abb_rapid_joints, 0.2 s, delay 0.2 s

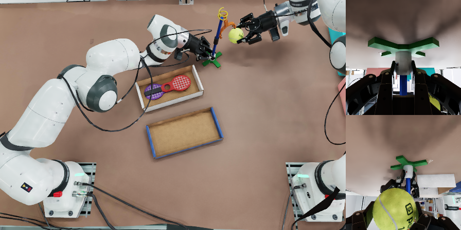R joints 11 47 -7 -87 72 102 47, 640 -230 125, -16 88 -45, -98 -18 1, 68. L joints -31 76 -14 -49 -56 136 -75, 595 -130 36, -12 -81 -57, 99 -15 0, 28. Camera -65 22 1036, 33 4 -94, 1 -100 -4
T_ROB_R: MoveAbsJ [10.5,47.2,-7.0,-86.7,71.6,102.3,46.6], vmax, fine, tool0;
T_ROB_R: g_MoveTo 68.1;
T_ROB_L: MoveAbsJ [-31.2,75.9,-14.3,-49.1,-56.3,135.5,-75.4], vmax, fine, tool0;
T_ROB_L: g_MoveTo 28.1;

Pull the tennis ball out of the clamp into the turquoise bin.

T_ROB_R: MoveAbsJ [10.4,47.0,-7.1,-87.0,71.6,102.3,46.4], vmax, fine, tool0;
T_ROB_R: g_MoveTo 28.3;
T_ROB_L: MoveAbsJ [-31.3,75.9,-14.1,-49.7,-56.3,136.2,-75.1], vmax, fine, tool0;
T_ROB_L: g_MoveTo 6.3;
